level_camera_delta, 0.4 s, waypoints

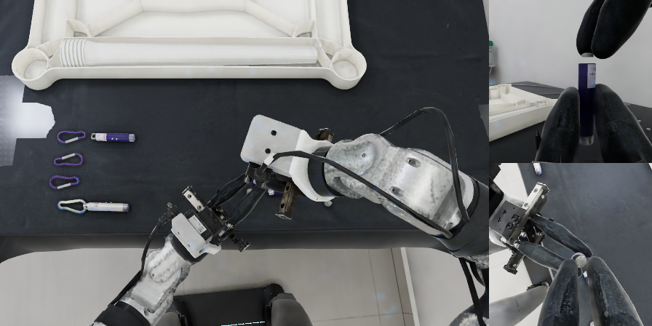R 41 548 135, -54 82 17, 29 0 96, 7. L 28 587 132, 70 -35 63, 66 -1 -75, 12. Camera 719, 3 96 26, 100 -3 0

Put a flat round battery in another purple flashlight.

R499503501501500500497 L500500500500500500488
